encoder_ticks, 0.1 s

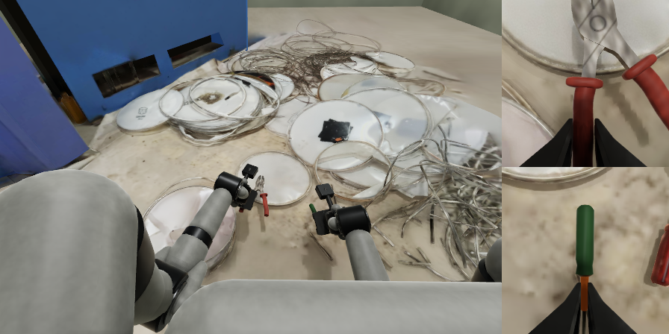R joints 25 7 -7 -124 -25 66 -25, 459 -163 96, 49 11 -86, 23 -97 1, 6. L joints -2 8 -19 -90 -2 57 -13, 552 81 84, 44 -23 -87, -44 -90 1, 17. Torso joints 14. Base. Camera 64 60 748, 70 1 -71, 1 -100 0
2334,2127,1972,633,1758,2804,1762,6,2021,2142,1827,1029,2023,2691,1906,17,14,0,0,2048

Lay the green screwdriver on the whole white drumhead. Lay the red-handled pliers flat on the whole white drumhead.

2343,2145,1962,615,1758,2810,1754,0,2011,2120,1838,1052,2019,2691,1914,0,14,0,0,2048
